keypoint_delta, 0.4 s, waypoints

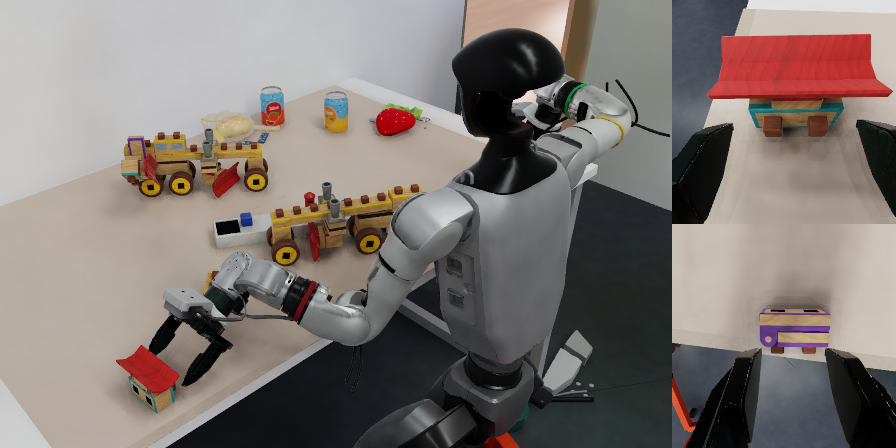R 398 668 1286, -16 98 13, 63 0 78, 41. L -247 718 739, -58 51 -64, -74 -1 67, 78. Camera 754, 0 54 84, 100 1 0

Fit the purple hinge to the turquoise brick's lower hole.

R504515500509501501504501493 L499498501494497503499496495
